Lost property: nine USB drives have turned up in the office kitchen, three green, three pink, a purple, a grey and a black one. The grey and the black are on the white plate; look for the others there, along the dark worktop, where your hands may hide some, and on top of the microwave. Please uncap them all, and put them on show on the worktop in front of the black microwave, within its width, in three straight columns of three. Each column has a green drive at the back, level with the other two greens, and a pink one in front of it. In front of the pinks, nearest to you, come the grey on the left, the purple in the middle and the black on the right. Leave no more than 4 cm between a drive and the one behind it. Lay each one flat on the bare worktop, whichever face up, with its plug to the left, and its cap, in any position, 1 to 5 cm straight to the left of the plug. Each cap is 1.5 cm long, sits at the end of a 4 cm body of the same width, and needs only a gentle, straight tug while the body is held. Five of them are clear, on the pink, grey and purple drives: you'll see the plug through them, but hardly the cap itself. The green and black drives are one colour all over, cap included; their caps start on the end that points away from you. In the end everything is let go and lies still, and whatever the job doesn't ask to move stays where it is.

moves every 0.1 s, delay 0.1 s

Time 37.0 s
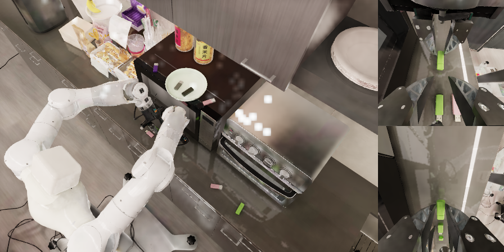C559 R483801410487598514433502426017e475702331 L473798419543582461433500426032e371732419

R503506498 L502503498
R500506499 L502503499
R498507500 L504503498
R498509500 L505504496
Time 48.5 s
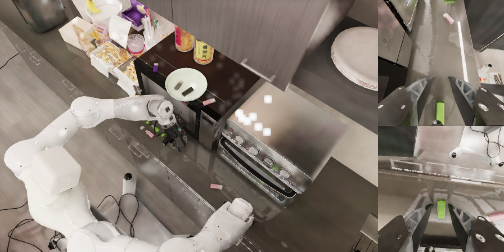C559 R559807322518595525418501558032e496701263 L497799397537587466433500426032e395733409

R500503502501499500467
R499503501500499501467
R499503499500500501482
R498503499500500500484
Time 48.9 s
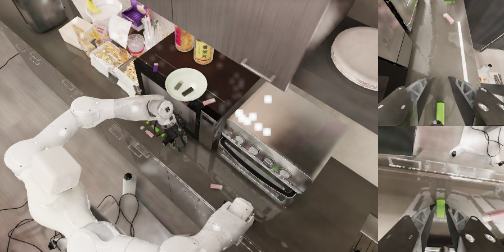C559 R560807323518595526418500557017e496701264 L497799397537587466433500426032e395733409

R497503499500500500484
R497503498499500501484
R497503498
R497503499
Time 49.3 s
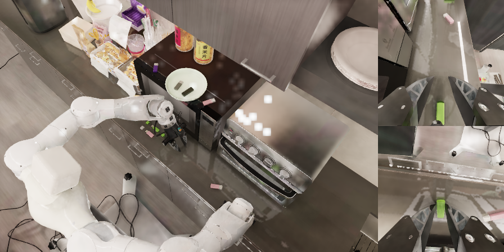C559 R560807323518595526418500557017e496701264 L497799397537587466433500426032e395733409

R498503499
R498503499
R497503499
R497503499
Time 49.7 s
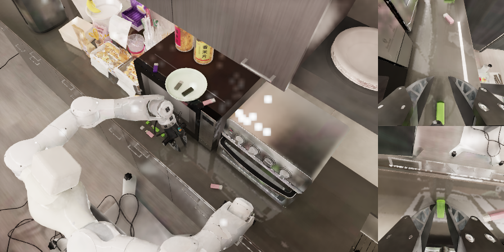C559 R560807323518595526418500557017e496700264 L497799397537587466433500426032e395733409

R497503499
R497503499
R497503499
R497503499
R497503499
R497503499
R497503499
R494493499499498500490
R491483498
R487480510499492500490
R482483520498486500490
R478488526498483501490
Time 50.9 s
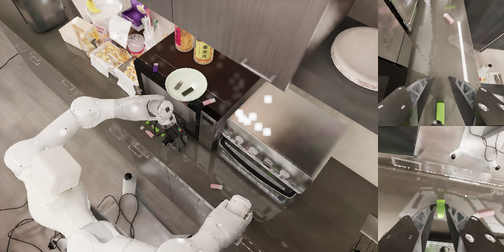C559 R554801326515596525412501548017e495697264 L497799397537587466433500426032e395733409

R479490527498483500490
R480492528498484500490
R478494529498484501490
R479495528499484501490
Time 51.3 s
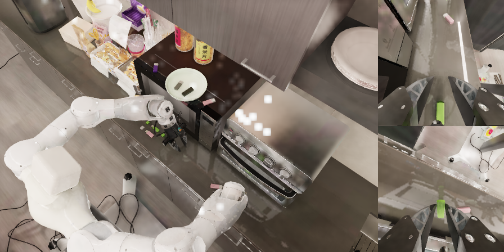C559 R546798336508597524403501526017e494693271 L497799397537587466433500426032e395733409

R480495528499484500490
R480496528499484500490
R479496529499483501490
R480497528499484501490
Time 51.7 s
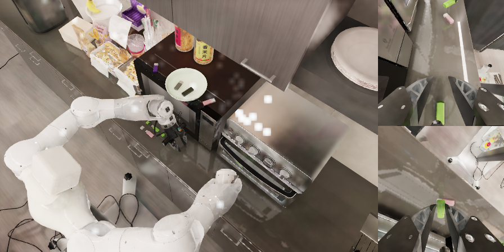C559 R537796348501597524400501502017e494691279 L497799397537587466433500426032e395733409

R480498528500484500490
R479499528500483501490
R479500528500484501490
R480501529501484501490e500506519
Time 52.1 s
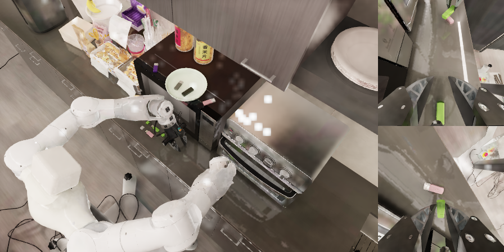C559 R529796359495597523402500479017e493691289 L497799397537587466433500426032e395733409

R479502528501484501490e500507519
R479503528501484501490
R479503528501484501490
R480503528502484501490
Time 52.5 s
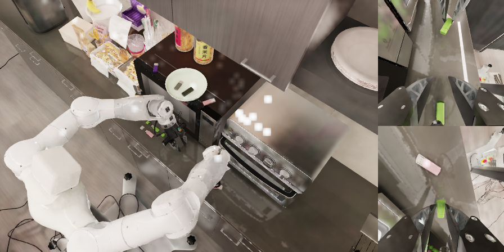C559 R520797370488597522410499457017e492693297 L497799397537587466433500426032e395733409

R479503528502484501490
R479505527502484501490
R481505525502485501490
R488504516501491501490
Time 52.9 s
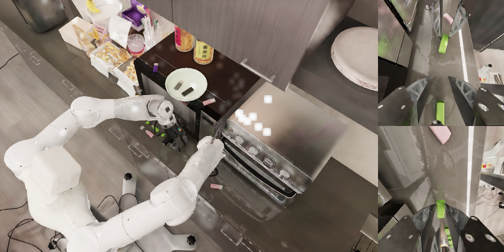C559 R512799381482596522422499437017e491697306 L497799397537587466433500426032e395733409

R490504513501492500490
R490505513502491500490
R489505513502492501490
R492505510501494501490
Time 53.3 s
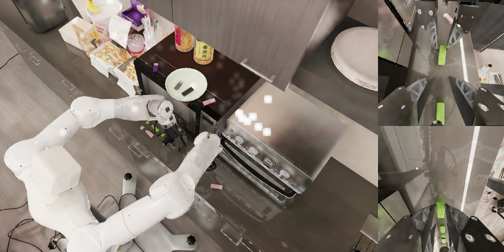C559 R509801386479595522429500429017e490700311 L497799397537587466433500426032e395733409

R495503507500496500490
R496504504
R497505503
R496506504
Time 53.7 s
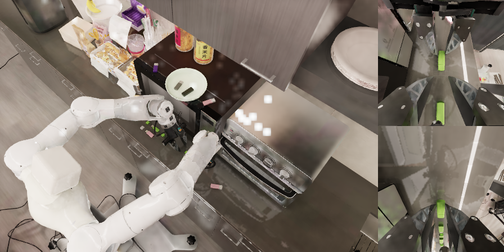C559 R507803388478595521431500427017e489702313 L497799397537587466433500426032e395733409

R496505504501499500490
R496505504
R496506503
R497503503
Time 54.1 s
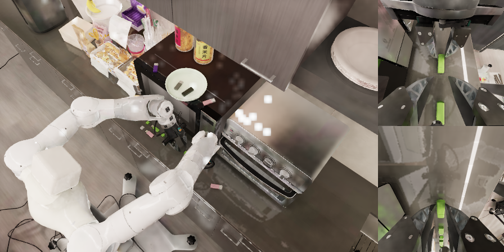C559 R506806389478595521432501427017e489703314 L497799397537587466433500426032e395733409

R499500502
R499499502
R499499501
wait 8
L505508496
L510516491501500500500
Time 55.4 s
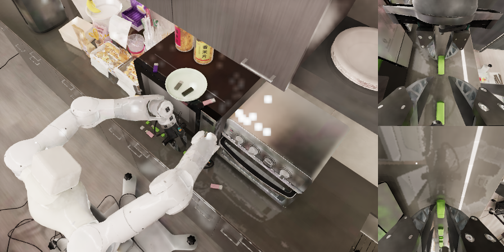C559 R506806389478595522432501427017e489703314 L498800396537587466433500426032e396734408

L508517491
L504512496
L503508500
L502507499
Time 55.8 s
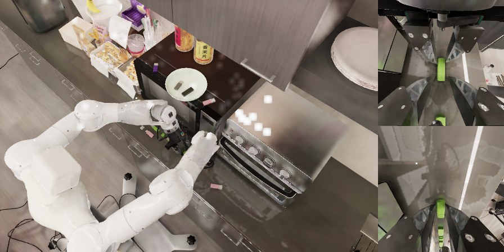C559 R506806389478595522432501427017e489703314 L501805394537587467433500426032e399736406

L501504499500500500467
L500502500500500500467
L500501500500500500482
L500501500500500500484
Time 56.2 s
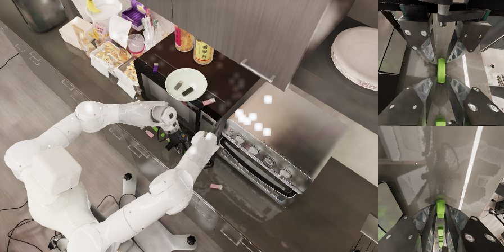C559 R506806389478595521432501427017e489703314 L501806393537587467433500426016e399736406

L500501500500500500484
L500501500500500500484
L494501505
L490501509
L491501509
R501501500 L493501506
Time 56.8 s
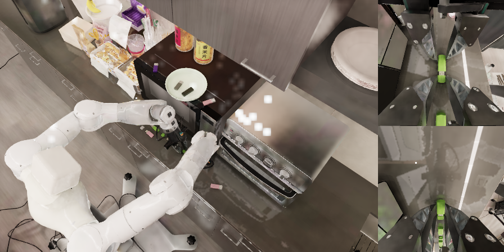C559 R506806389478595522432501426017e489703314 L499806396537587467433500426016e397736407

R500502500 L493501505
R500502500 L493501506
R500503500 L493501505
R499503500 L494501505
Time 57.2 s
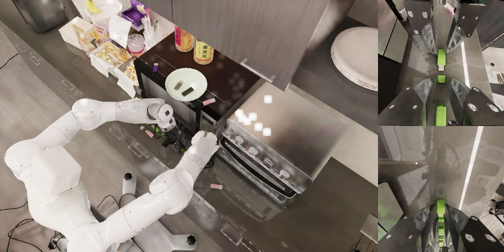C559 R506806390478595522432501427017e489703314 L496806398537587467433500426016e395736408

R499503499 L494501505
R499503499 L495500504
R499503499 L497500502
R499503499
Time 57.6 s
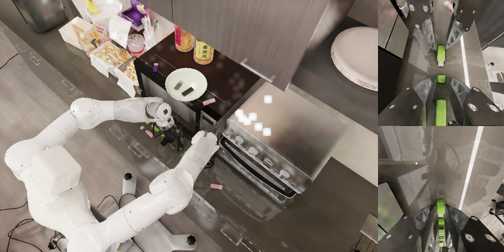C559 R506806390478595522432501427017e489704314 L495806399537587467433500426016e393736409

R499502499
hold
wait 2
R500501500500499501517 L500500500500500500517
R500501500500499500517 L500500500500500500517
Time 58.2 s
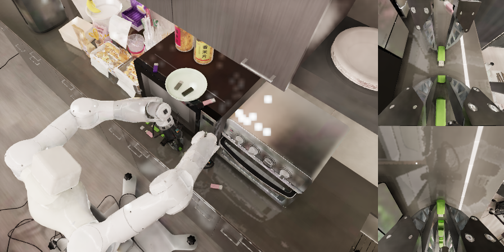C559 R506806390477595522433501426019e489704314 L495806399537587467433500426019e393736409

R500500500499500500513 L500500500500500500513
hold
hold
hold
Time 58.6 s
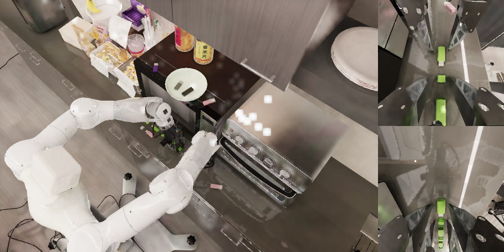C559 R506806390477595521433501426033e489704314 L495806399537587467433500426032e393736410

hold
R501490498500502500500 L496493503
R503480496 L493485505
R501469499502508501500 L489480503
R496465501502514501500 L485480497
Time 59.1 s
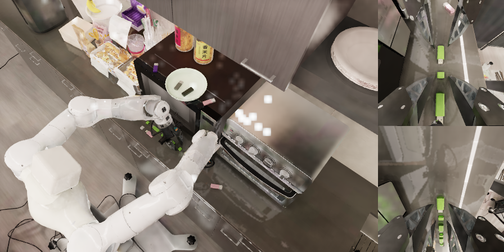C559 R506800388478595523428500431033e489700312 L491802400536587467433500426032e390735412

R494472502502511501500 L488486496
R491471504502509501500 L490490493
R490468503502512501500 L487491489
R489465506503512501500 L486491489
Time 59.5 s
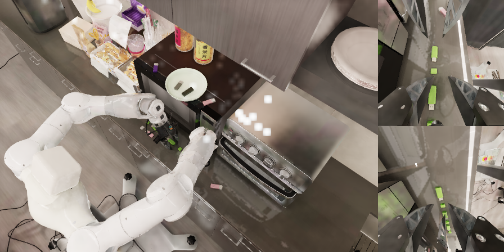C559 R503788389481594528416500445033e488691305 L485798398536587467433500426032e383733415

R488467505502511501500 L486494489
R487466505502512500500 L485495487
R488466506503511500500 L486496488
R488466505503511501500e498488482 L486496488
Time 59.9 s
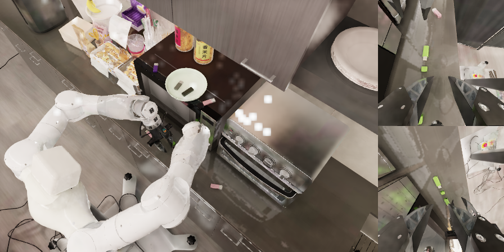C559 R499774391486593534408500461033e487684299 L479796393536587467432500426032e376734417

R488466504503512501500e497489483 L485497488
R487466506503511500500 L485497488
R488467505502511500500 L492498493
R488465506502512500500 L499498498
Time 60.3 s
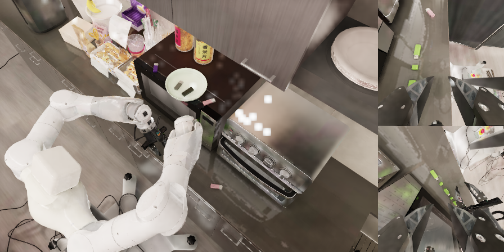C559 R494762393491592538402499479033e484678294 L473796389536587467432500426032e371734418

R489466506503511499500 L501498500
R489466508503511499500 L501498500
R490466508502512500500e474475502 L501498500
R492467509502511499500e469472505 L501498501e500493501
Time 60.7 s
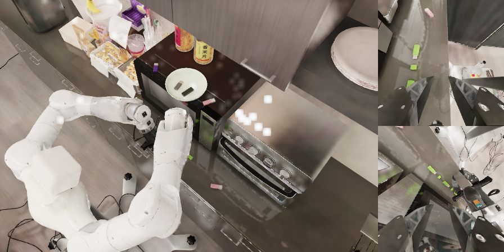C559 R489748396497591542400498497033e479672292 L473796389536587467432500426032e371734418

R499467510502513497500 L501498501e500492501
R499467512502514498500
R498468513502512499500
R501469516502512499500
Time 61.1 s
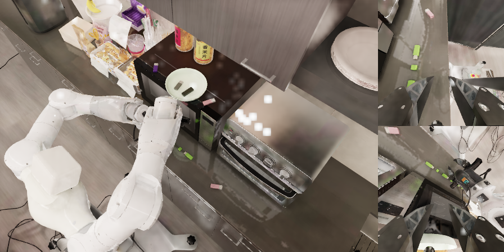C559 R487735401506590543401499516033e467664296 L474796389537587467432500426032e371732419

R503468519502513498500e466487519
R503470518503512498500e465489519
R507472520503515497500
R510475523502518497500 Le500492501
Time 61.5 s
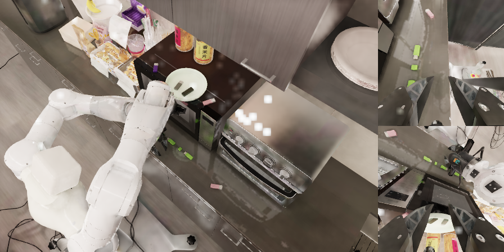C559 R487724408515589544406499535033e454661305 L474796389537587467433500426032e371732419

R510481527502518497500 Le500491501
R514488528503519497500
R515498524502518497500
R515502520502514497500e505518523
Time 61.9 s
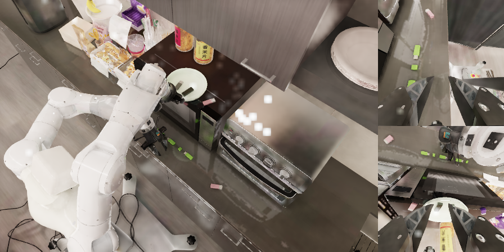C559 R491720419529587541419499559033e445664318 L474796389537587467433500426032e371730419

R513503516501511498500e515517516
R502503511501506501500
R501502510501505500500
R504502508501506499500
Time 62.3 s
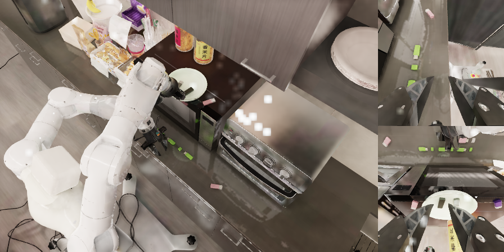C559 R494721424535586538427500568033e448670325 L474796389537587467433500426032e371730419

R506503507501506499500e511510507 Le501493501
R506503506501505499500e514510505 Le501492501
R501503508501504501500
R501503507501504500500
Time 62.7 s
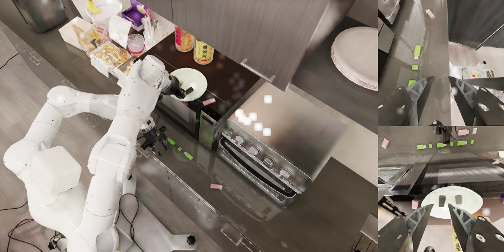C559 R496722427539585535433500574033e450674328 L474796389537587467433500426032e371728419

R503502507501504500500
R503501504500503500500
R502500502
Re506501499
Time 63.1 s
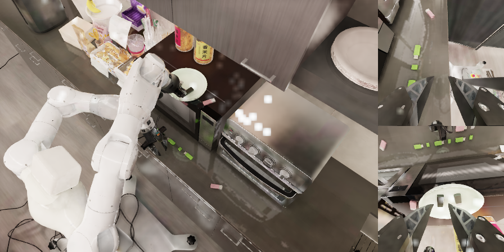C559 R497723429540585535435499576033e450677331 L474796389537587467433500426032e371728419

Re506501498
hold
hold
hold
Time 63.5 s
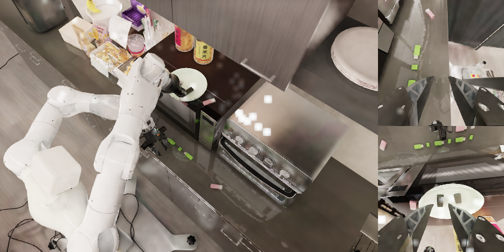C559 R497723429540585534435500576033e452677331 L474796389537587467433500426032e371728419

hold
R503505501
R504511504
R504515505500501500500
R504514505
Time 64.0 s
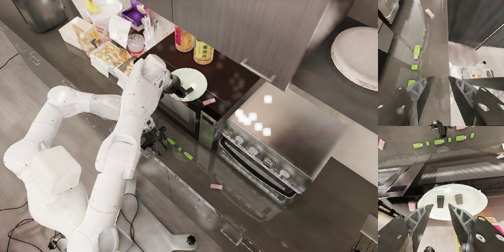C559 R498726430541585534436500577033e452679331 L474796389537587467433500426032e371728419

R504511504
R505510504e509510504
R504507503e509510503
R499506503
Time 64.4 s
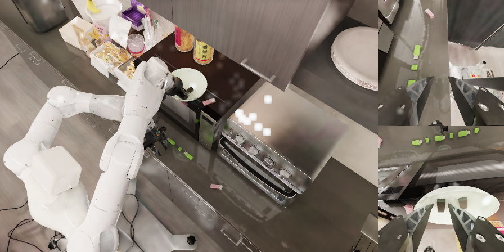C559 R500730431541584534436500577033e454682333 L474796389537587467433500426032e371728419

R499502502500500500467
R500502501499500500467
R499502500499500500482
R499502500500500500483
